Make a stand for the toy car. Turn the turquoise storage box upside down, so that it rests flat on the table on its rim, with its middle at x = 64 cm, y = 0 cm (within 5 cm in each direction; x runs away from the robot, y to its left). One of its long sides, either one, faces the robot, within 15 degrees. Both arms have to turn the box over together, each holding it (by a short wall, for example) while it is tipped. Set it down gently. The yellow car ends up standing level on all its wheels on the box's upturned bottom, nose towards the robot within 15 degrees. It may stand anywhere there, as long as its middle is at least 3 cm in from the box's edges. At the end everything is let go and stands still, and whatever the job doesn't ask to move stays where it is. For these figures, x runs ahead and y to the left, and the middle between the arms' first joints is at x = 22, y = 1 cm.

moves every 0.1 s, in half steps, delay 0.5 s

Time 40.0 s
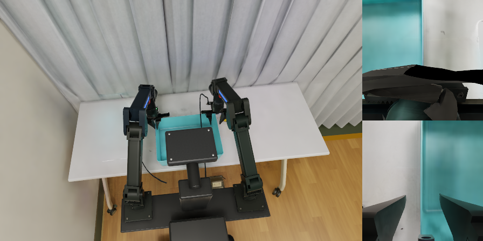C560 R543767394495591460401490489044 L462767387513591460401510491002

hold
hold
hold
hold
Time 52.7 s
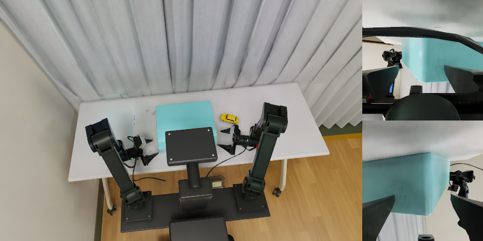C560 R547768376406523524474491404085 L461765362588526540456509589083

R536512550499492456500 L473434485513502509500
R540514557496490451500 L473436487513504509500
R544512562496492447500 L477450492513504509500
R546512561496494447500 L482466497513504509500
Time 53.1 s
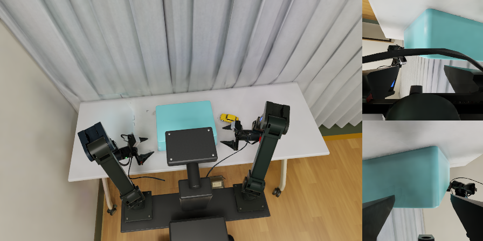C560 R550766379407533519477490403085 L457754359588526541456509589083

R548512563498496446500 L486486502513502509500
R550508566500498446500 L488496508514502510500
R551510566501500448500 L488500510512502511500
R551510566501500448500 L488502510512502511500
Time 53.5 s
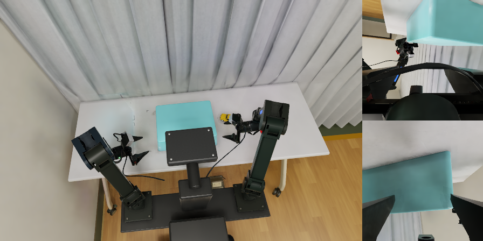C560 R554766387416554510481488403085 L453741355588524541456509589083

R552508568505502446500 L490502509512500511500
R551506566507504448500 L490502509512500511500
R544504554509504462500 L492502509509500508500
R542510550510504464500 L495502506
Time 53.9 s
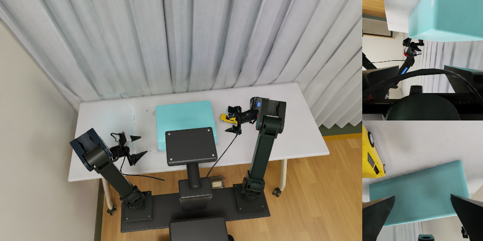C560 R558767395431572504481486403085 L453739354588523541457508590083

R542512550510504464500 L497500503
R542512554512504463500
R534504544513502475500
R533506540514502477500
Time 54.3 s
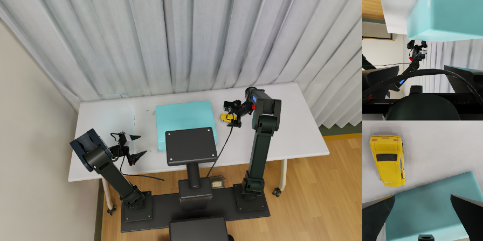C560 R562768403452588500478487403085 L452739355588524541457503590083

R534508542516502476500
R535510546517502474500
R531506547518502476500
R530506543516502478500
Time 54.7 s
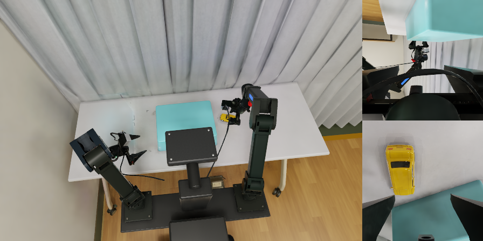C560 R564770405463593498475488404085 L452739355588525541457502590083

R527508542517502480500
R527504542518502482500
R527500540516502485500
R526496538517502487500
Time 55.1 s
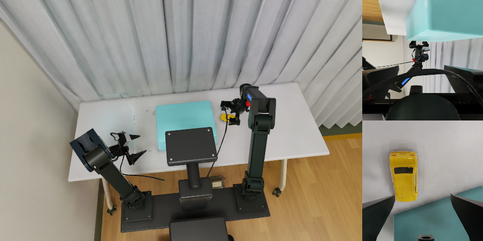C560 R566772406470595498474489404085 L452739355588525542457502590083

R526496538517502488500
R526494538517500488500
R527492540517500488500
R521492533514500492500
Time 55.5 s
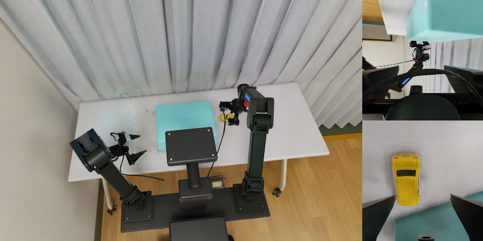C560 R566774407474597498473491404085 L452739355588525542457502590083

R512494519509500495500
R507496508
R504496505
hold
